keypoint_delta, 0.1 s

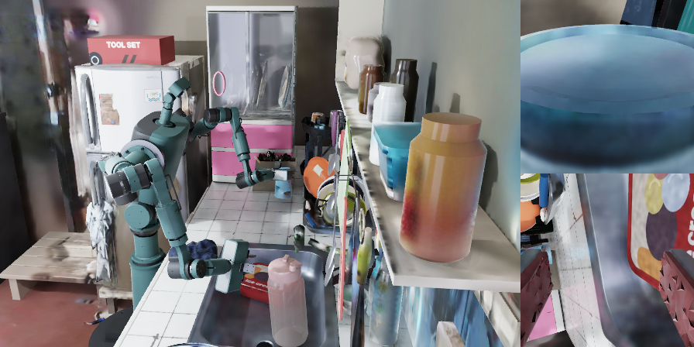R -32 785 1308, 48 41 78, -20 91 -35, 41. L 106 734 2016, 43 27 86, 90 -9 -42, 66. Camera 972, 0 34 94, 100 0 0

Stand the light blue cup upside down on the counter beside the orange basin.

R500500500499504498501495502 L499522500464504516537497483
